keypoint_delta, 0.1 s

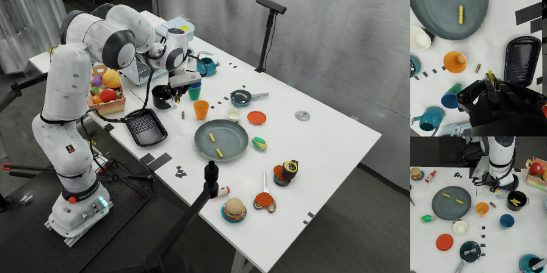R -132 974 1137, -5 100 -3, -90 -6 -42, 11. Camera 1110, 0 74 68, 100 0 0

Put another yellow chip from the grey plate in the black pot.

R481506543495499499514501509
